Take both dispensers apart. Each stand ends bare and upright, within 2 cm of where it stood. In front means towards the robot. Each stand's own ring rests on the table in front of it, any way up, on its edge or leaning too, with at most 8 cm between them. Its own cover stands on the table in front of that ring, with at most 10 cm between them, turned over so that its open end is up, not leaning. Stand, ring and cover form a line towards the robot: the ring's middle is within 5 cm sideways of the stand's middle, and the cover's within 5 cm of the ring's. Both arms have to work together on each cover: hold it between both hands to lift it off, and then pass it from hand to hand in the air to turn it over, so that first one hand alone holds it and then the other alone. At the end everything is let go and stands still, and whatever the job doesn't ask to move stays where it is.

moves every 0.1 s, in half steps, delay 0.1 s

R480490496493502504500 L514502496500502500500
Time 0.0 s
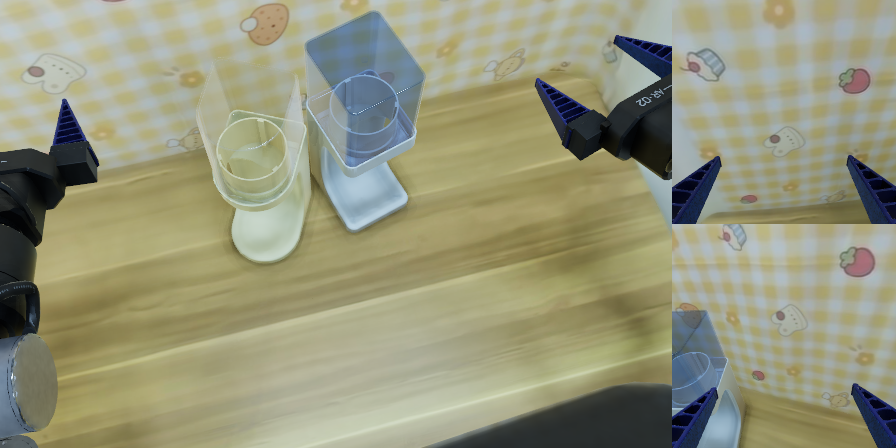C569 R558633347449528582585504552104e611642236 L419627329484523596599501516103e442654217

R461480491486504506500 L528504489498506499500
R442468485481502507500 L542508485496508499500e472498475
R436466485479502508500 L544506484498510499500e463496470
R441466487483502508500 L541506487498510501500
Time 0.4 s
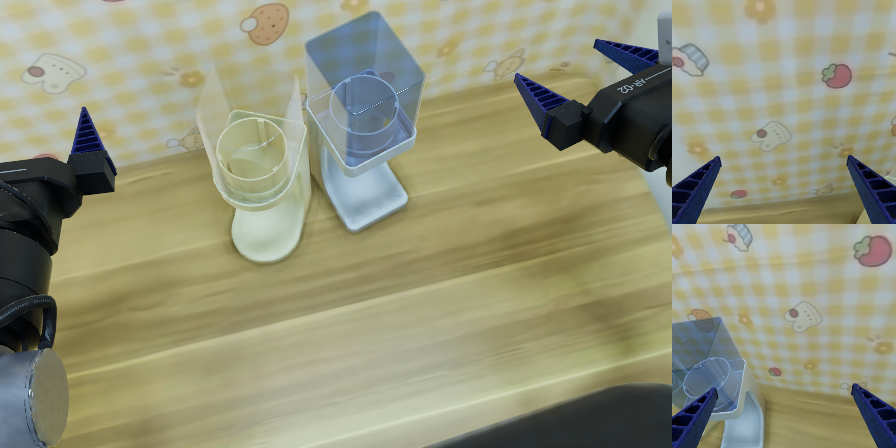C569 R550630345450536579587515547104e611641246 L425628327488524596599500512103e440654215

R441466487483502509500 L541506487498508501500
R437466486479502508500 L544508484498508501500e483498480
R443466488481502507500 L542508485498508499500e477496479
R441468487483502508500 L539506487498510501500
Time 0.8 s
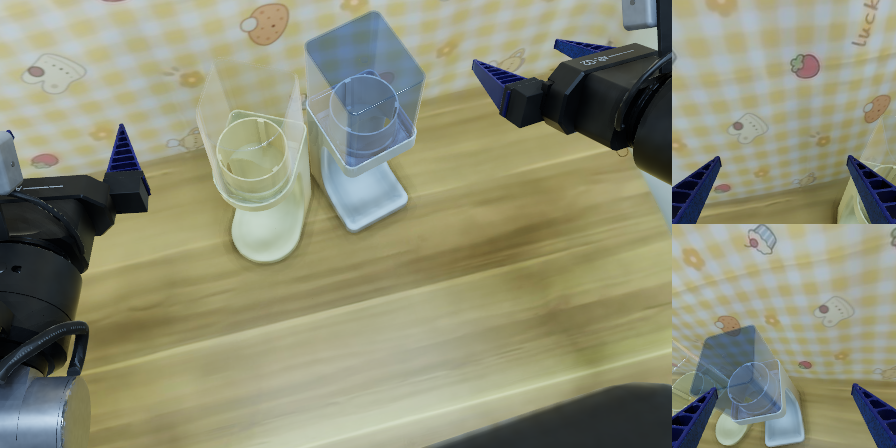C569 R538623342450544574586528541104e607635263 L434629324494525597600501506103e437654211

R437470486479504508500 L544506486498510499500
R443472488481502509500 L540506485498508499500
R441488487483506509460e484452554 L543512488496510499500
R434506485481514509460e484454547 L545514488496510501500e488496490
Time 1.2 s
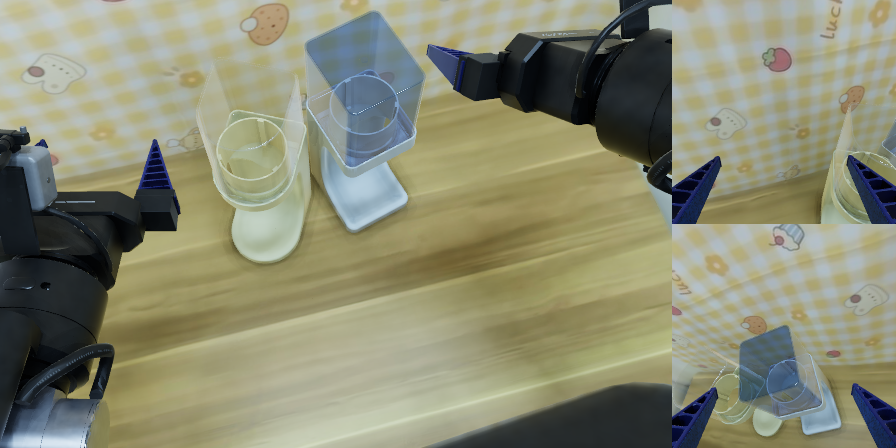C569 R526618339449551569585541533097e600628278 L442630321500527596600501500103e436654208

R445510488486510504461 L536514490496508501500e484496489
R447516489488510507480 L534514491498508501500
R441526487485516510492e466482530 L540518493496510499500
R442528483488512507500e475474528 L537516494496510499500
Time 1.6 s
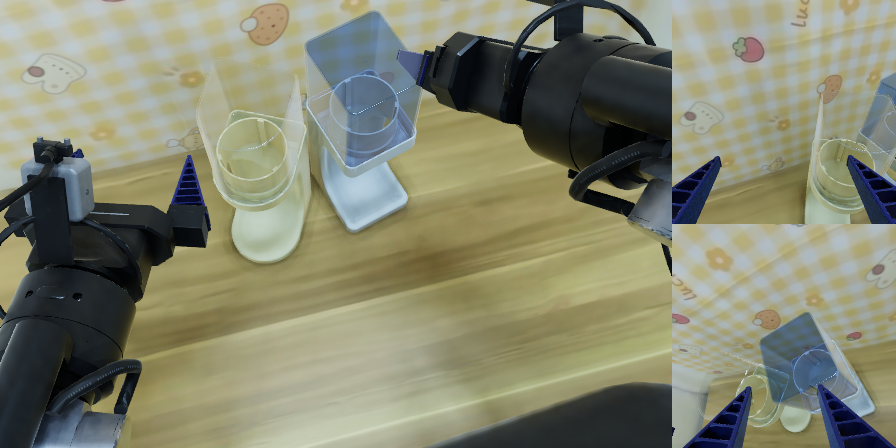C569 R515620336452556568585550518052e594623286 L450633319506529595600501493103e435654207

R447528489488514505500 L538516492496508499500
R439530486485516508500 L540518491496510499500
R442526485486512506500e453484524 L538516492496510501500e491498495
R450524487488512507500e466474523 L533514493498508501500e490496497
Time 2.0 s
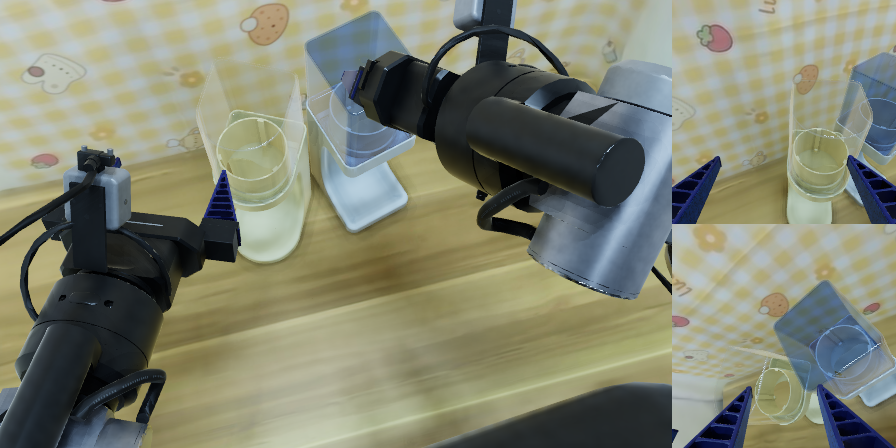C569 R501627333457560567582557502052e584620291 L459637318513532594599500486103e436654206

R455522491490512505500 L531512494498508499500
R459520490490510505500 L526512495498506499500
R467516492491510504500 L520510495498504501500
R478512496495506503500e492470514 L518508497
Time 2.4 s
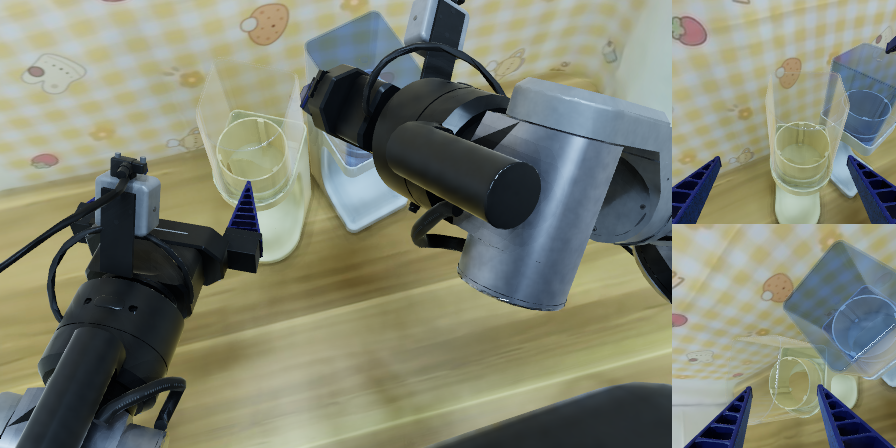C569 R494630332459563566579560492052e577618294 L463638317517533593598500482103e435654205

R482510497495504503500e504462516 L513506498498504499500
R487508500496504499500 L513504498
R485508495498504501500 L507504498
R487508496498504501500 L509504498500502500500
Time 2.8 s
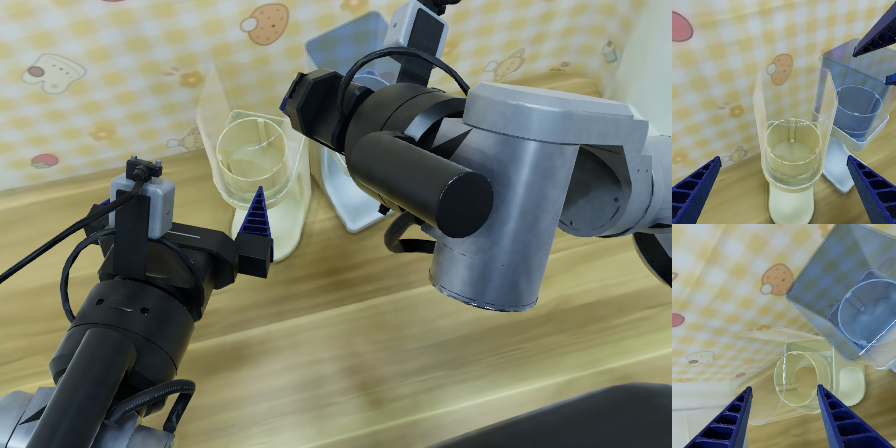C569 R490632331461564566578561487052e575614296 L466639316519534592598500480103e435654205

R488508497496504501500e501472511 L509504498e492496500
R488506499e505464512 L509504498498504499500e489496501
R492506500500502500500 L509504498
R494506498 L504502501
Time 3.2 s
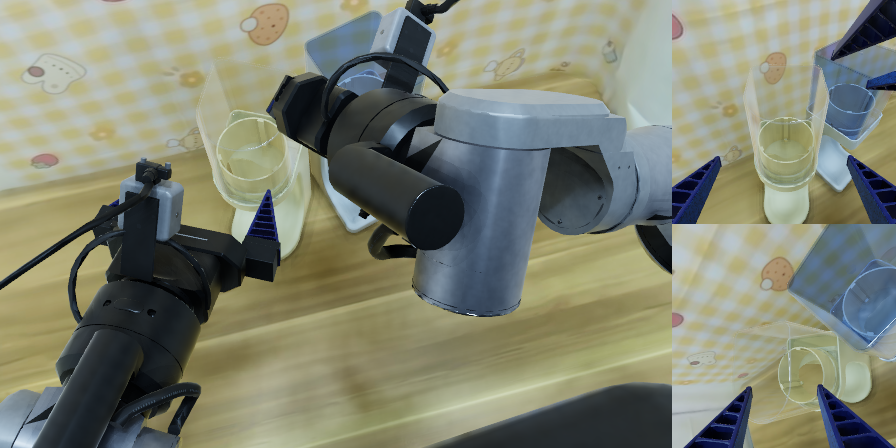C569 R487633330462565565577562483052e574610297 L468640316521534592598500478103e435654205

hold
Re503484505
Re503484505
hold
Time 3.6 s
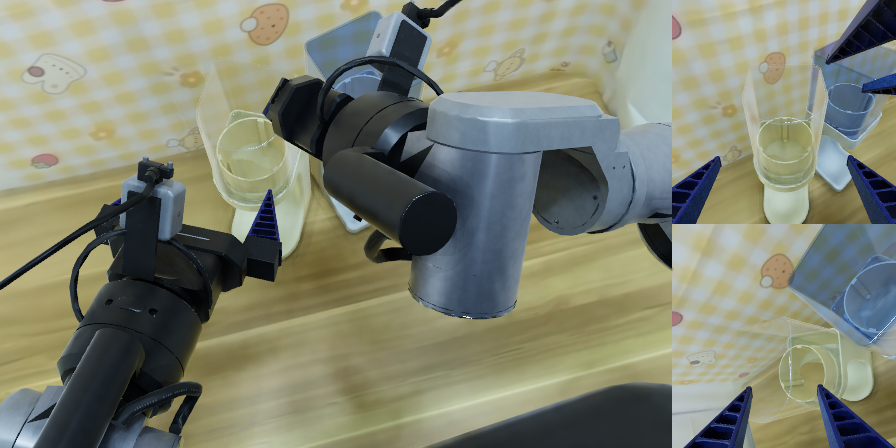C569 R487633330461565565576562483052e574609298 L468640316521535591597500478103e435654206

hold
hold
R498504506 L502504509
R499506510498502499500 L505506520
R499510518 L509510534500502500500
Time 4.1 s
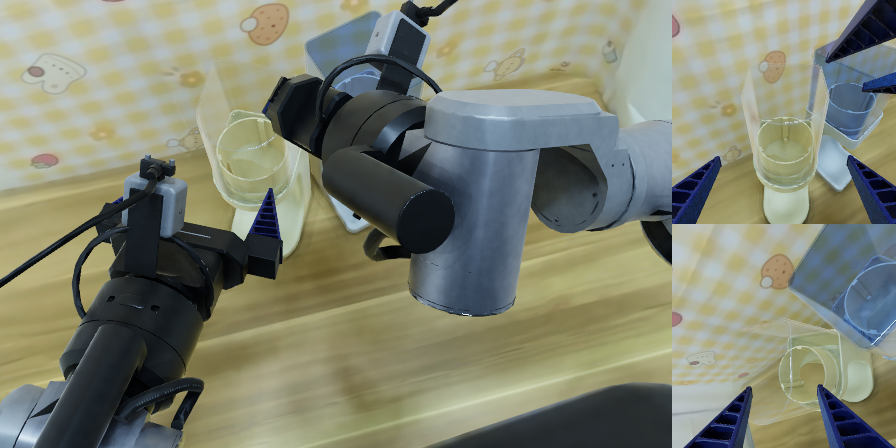C569 R487634331462565565576562482052e575608298 L468641317521535591598500478103e435654207

R496512522500502500500e505486504 L510512545
R494516521e505486504 L513520556
R491520522 L515522563
R489522522 L517526563e500488542
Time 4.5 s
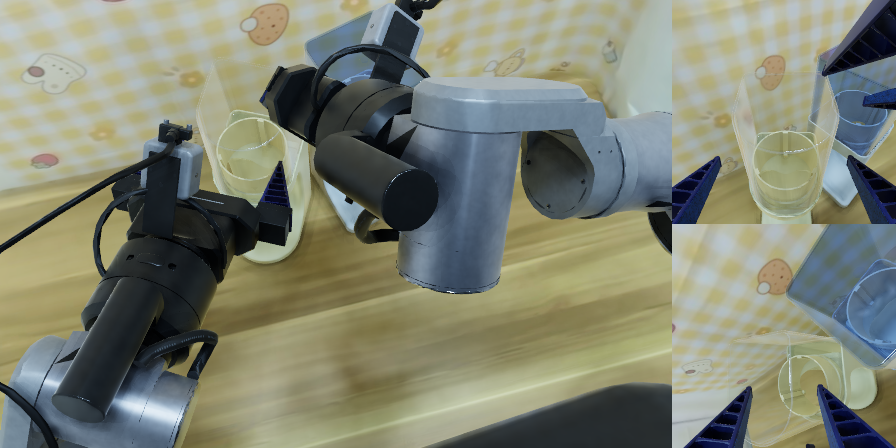C569 R485637336463566566576562482052e575607298 L471645329522535591597500477103e437653214

R490522520 L516526565e496486543
R494514513 L510518538
R495512509 L507512527
R493512510 L507510531
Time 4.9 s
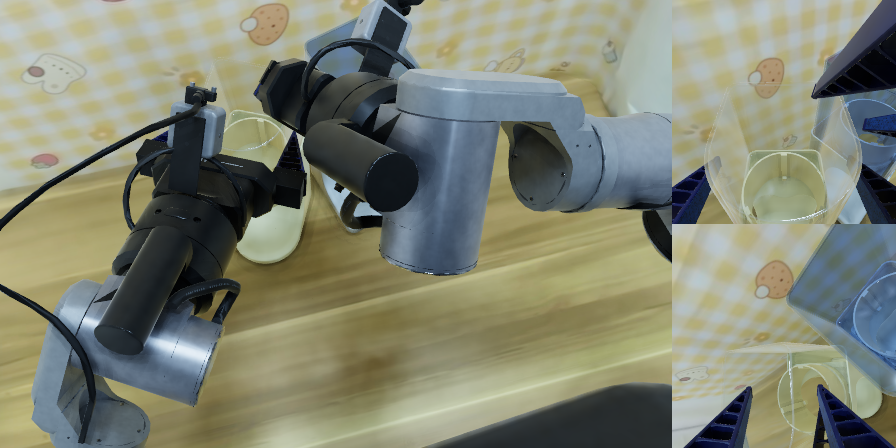C569 R484640339463566566576562481052e574608298 L473648338522535591597500477103e438651221

R496510505500500500467 L506508523500502500475
R499504502500500500467 L502502507500502500475e482490505
R500502500500500500481 L499500502502500501486e479490502
R498500499500500500495 L502500501502500501485
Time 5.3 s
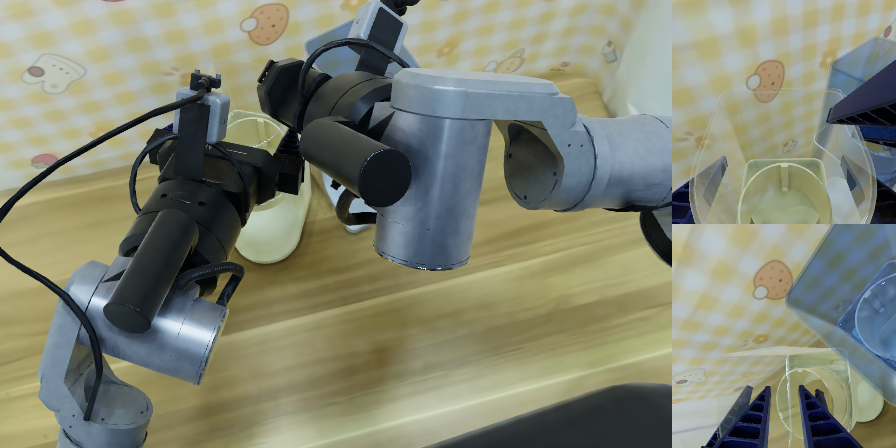C569 R483641340463566566576562481023e574609298 L474649341522535591597500477094e437650223

R498482499500500500491 L502482499500502500485
R498464499500500500491 L502464499
R496438501501500502494 L502436501
R498426501 L504422499
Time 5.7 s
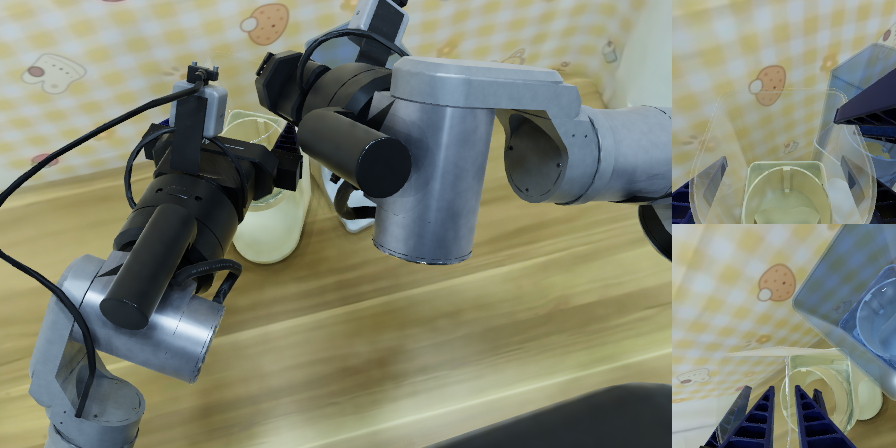C569 R483635340464566565577561480017e573606299 L473644341522536591597500477094e435647226

R496432501 L504428501
R498446501 L506442502
R498470499 L506468500
R496488499e501486502 L504484499
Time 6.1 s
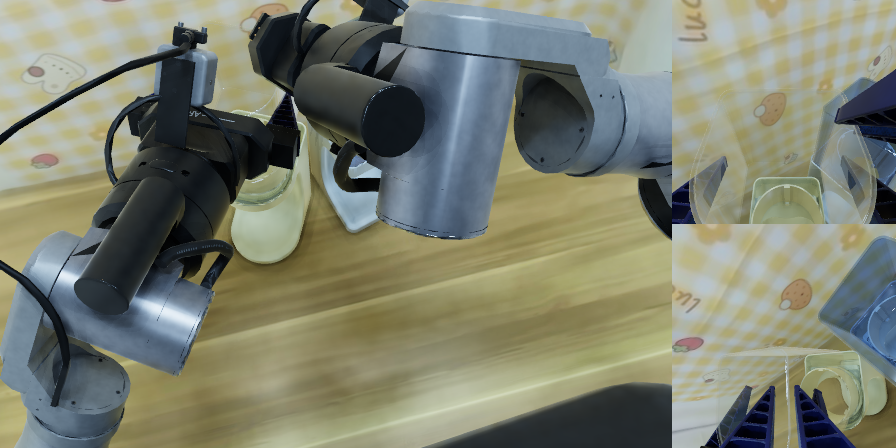C569 R483625340463566566576562481017e571600300 L473634341522536591597500477094e434644231

L505494497
R496498499 L505494497
L504494499
L504494499
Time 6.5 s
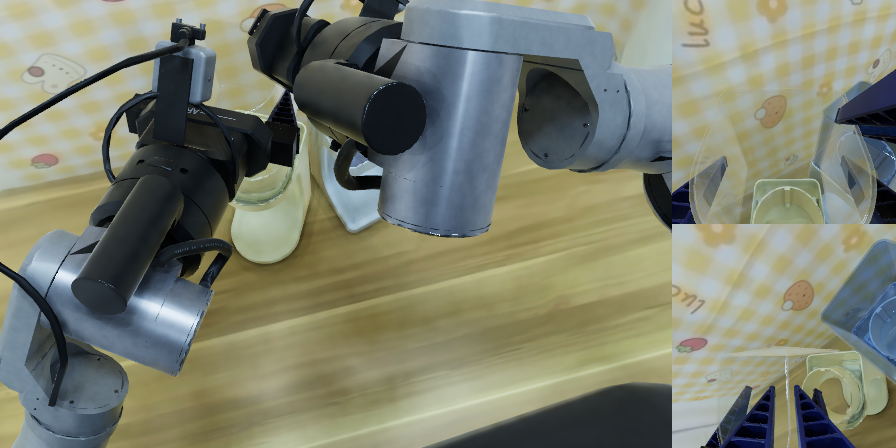C569 R483625340463566566576562481017e572599300 L473634341522535591597500477094e434644232

L506494500
L506496500
R503490490500500500529 L506494500
R510480480500500500529 L507492498
R508488479502494492540 L482494497500498492490
R503504482504490487540 L460498495498494485490
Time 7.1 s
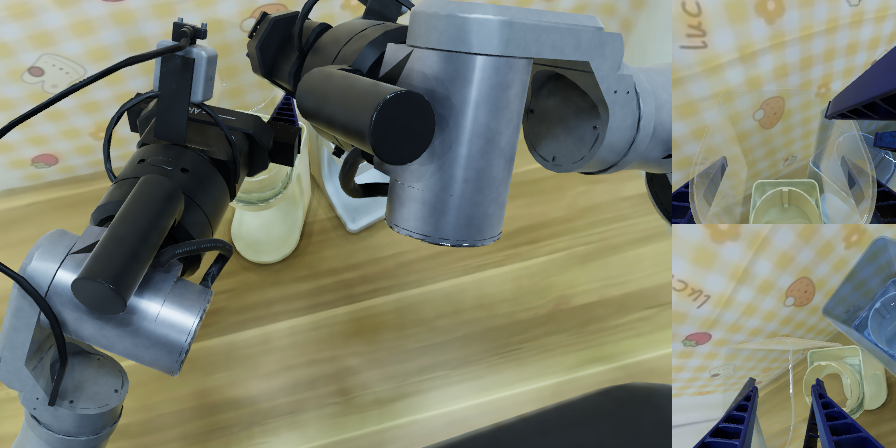C569 R484622337462566565577561483055e571597300 L473633341523535591597498476094e433644231

R493526488503486482540e495476503 L435502494496490478490
R485540494502482478530e489478503 L431502492495492474490
R491532504504488480516 L439502495497492480490
R487534500503488482506 L438504497497492480490
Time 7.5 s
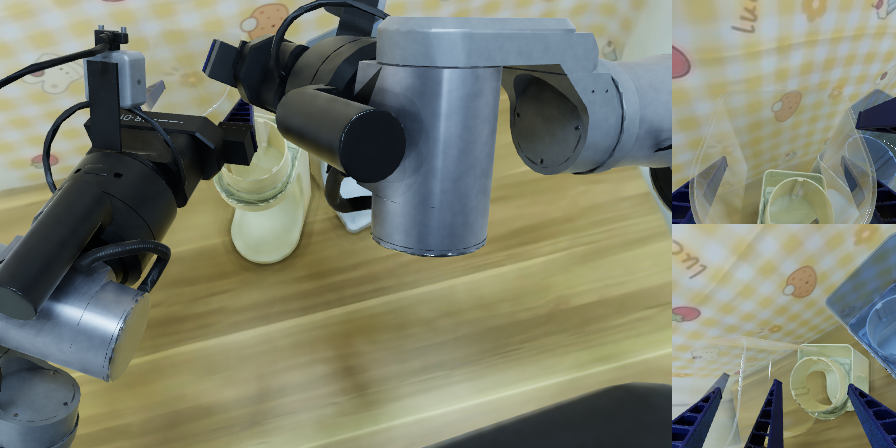C569 R481627335464568563585552493100e570594301 L462634339523535591597483481094e429645226

R484540499504484480500 L435506494495492476490
R492538500501488482500 L437502496497490482490
R490536499504488480500 L442502493498492479490
R485542495505484476500 L434504491496492472490
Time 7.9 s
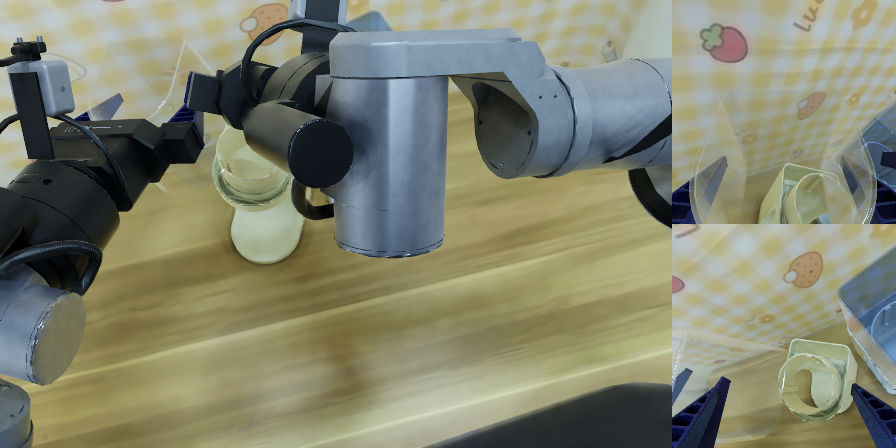C569 R478634335466571561591541504103e565594301 L451635338525534591594468487094e426645222

R491532495503490482500 L441504495497492482490
R497534489502494480500 L452500492497492480490
R500542479504492472500e457486496 L454498486499494475490
R501532484504494478500e470482497 L459500492499494483490
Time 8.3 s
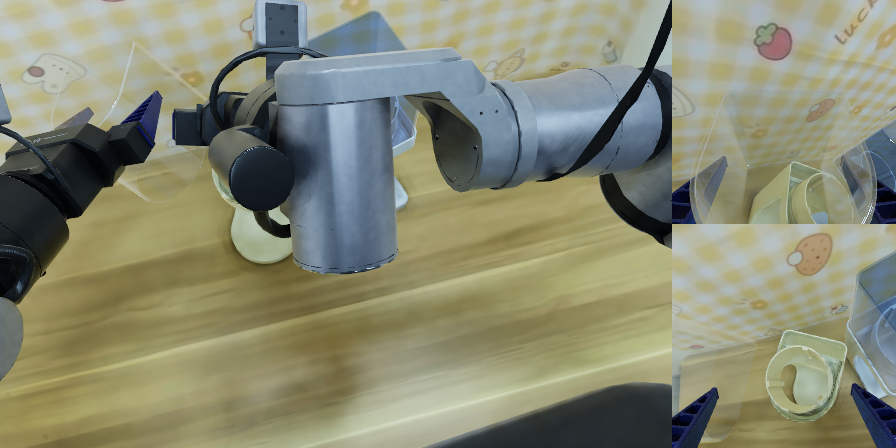C569 R475641332472575560596526513103e559594300 L441636336526533591587452492094e424645218

R503524488503498482500 L467500492500494485490
R504526487503498482500 L471498492499496483490
R503528484503496482500 L467500492498496485490
R502520492503498484500 L474500495500496487490
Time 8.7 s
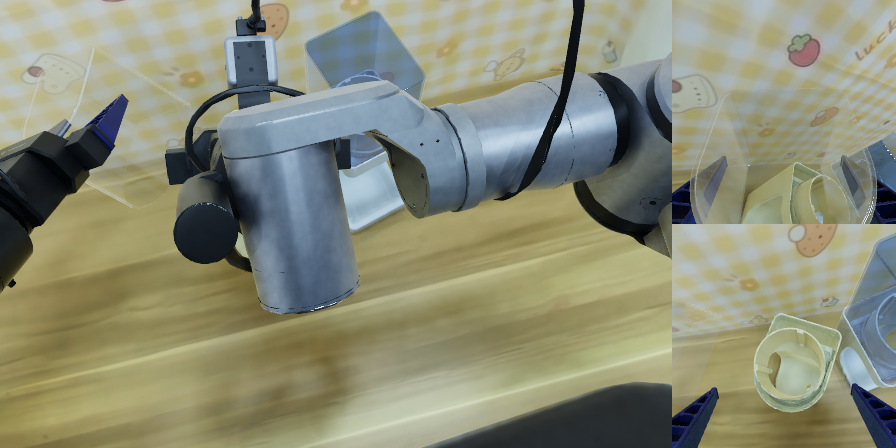C569 R475647328479577561598513517103e552592299 L435637334527531591581442495094e423645215

R502514494501498490500e482482497 L481500494500496492490
R504512495502498492500e488478499 L485498495502498494490
R506510500503500490500 L486496498500498492490
R504512495501500490500 L484498497500496492490
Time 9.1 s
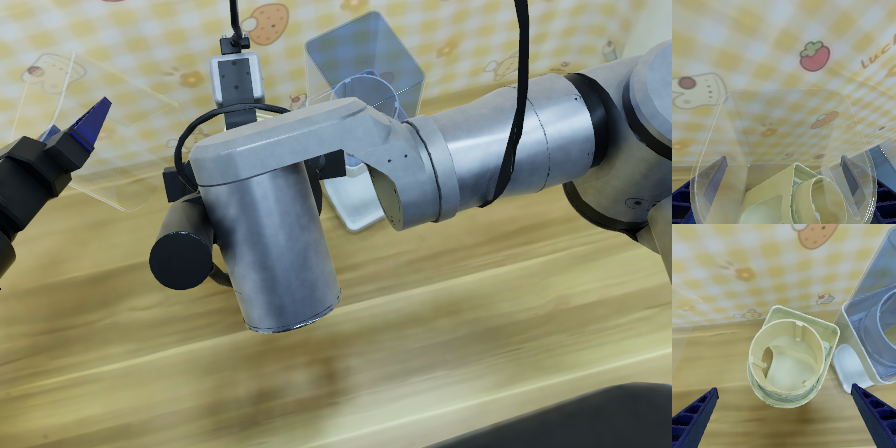C569 R474650327483577562598506519103e549590299 L432637333528529591578437497094e423645214

R504512495501498490500 L485498495500498494490
R504514493503498490500 L485498495500498492490
R505508497e490482497 L488498499
R506502502e498480499 L494498500
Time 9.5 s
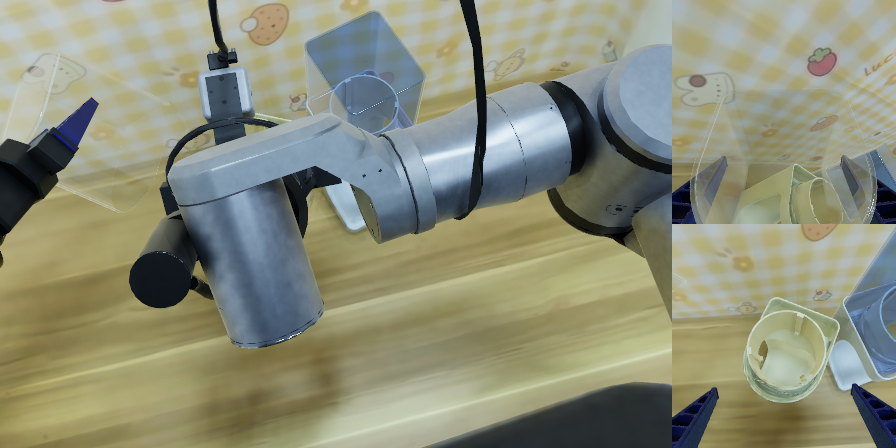C569 R474653325486577562598500521103e546589298 L429637333528529592574433498094e422645214

R507498506 L498496499
R506502502 L498496499
R504502501 L498494499
R504502501 L498494499
R504502501 L498494499
R504500501 L498494499
R504500501 L498494499
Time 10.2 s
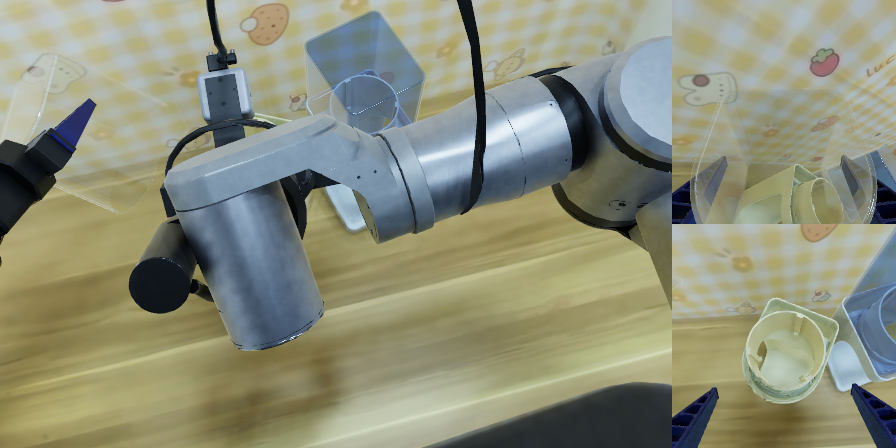C569 R474652326487577562598500521103e545588298 L429637333528528592574433498094e422645214

R504500501
R504500501
R504500501
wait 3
R499516512
R495530524
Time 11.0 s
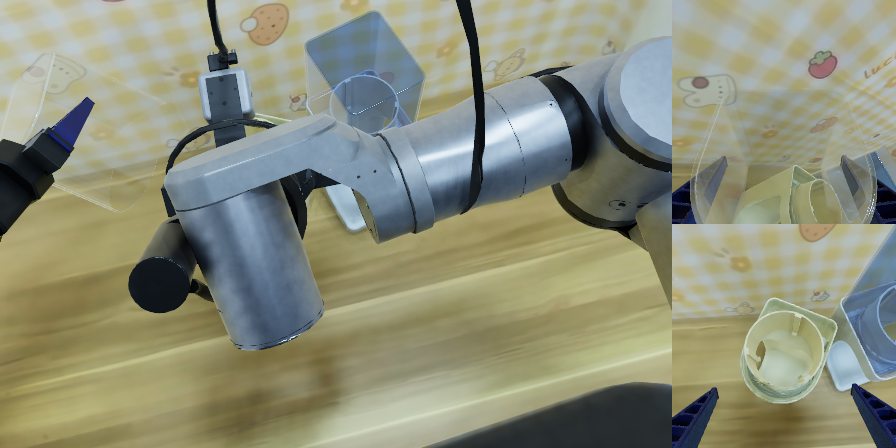C569 R475653326487577563598500520103e545588298 L429637333528528592574433498094e422645213

R494546534
R492554541
R495542532
R497532524
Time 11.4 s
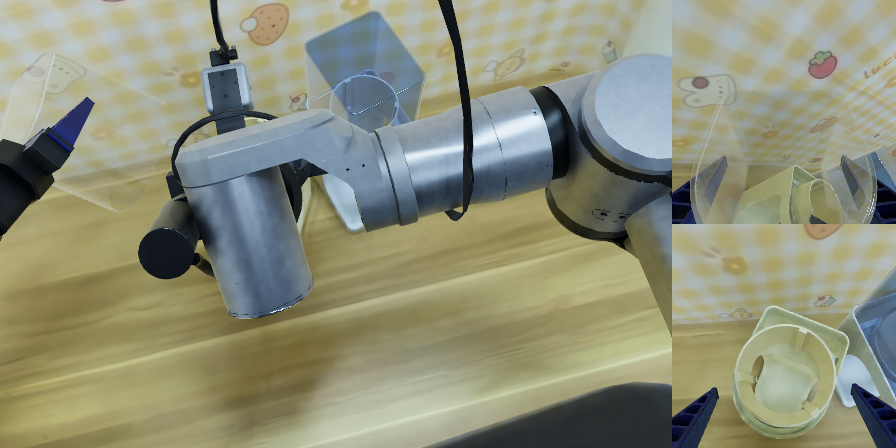C569 R473661333487577562598500520103e545592297 L429637333528528592574433498094e422645213

R493532525
R497524516498500499460
R499508504498500499460
R498502499499500502473
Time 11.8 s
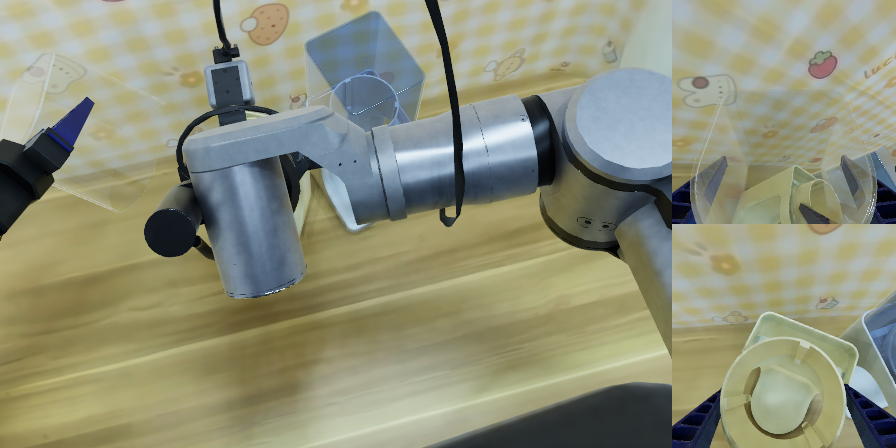C569 R473666337488577562598499520082e544595297 L429637333528528592574433498094e422645213

R496502499499500502481
R496486499500500500481
R498474499500500500481
R496470499
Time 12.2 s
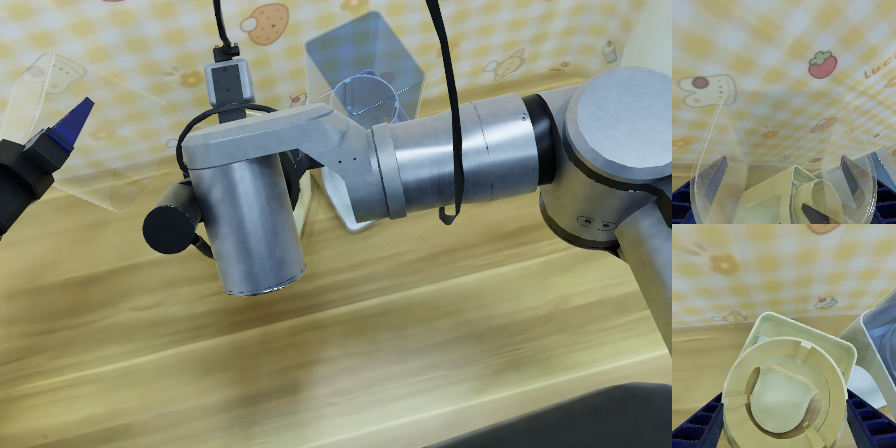C569 R473665337488578562598499520082e544594297 L429637333528528592574433498094e422645213

R498482499
R496486499
R498484499
R498482499
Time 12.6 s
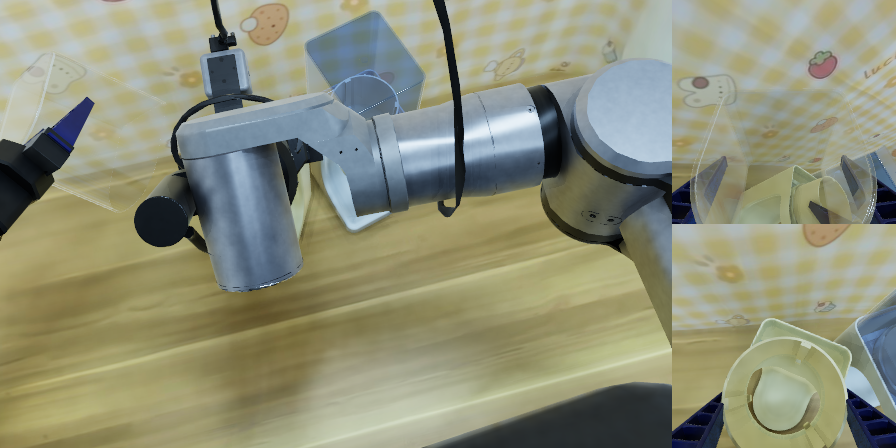C569 R473661337488578562598499520082e544592297 L429637333528528592574433498094e422645213

R498484499
R498484499
R498484499
R498488499
